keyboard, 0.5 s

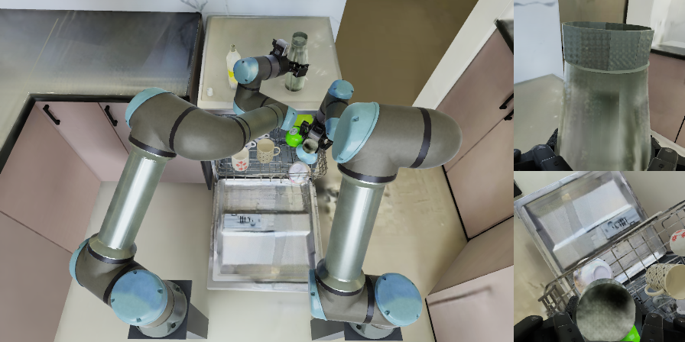R 231 1026 730, -17 99 -1, -84 -14 52, 59. L 171 800 958, 66 40 64, 70 0 -72, 80. Camera 305, 1 86 51, 100 -2 0

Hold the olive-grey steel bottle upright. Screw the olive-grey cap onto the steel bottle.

R> d29 r133 w39 k3 e23 l3 x40 L> d9 s22 x40
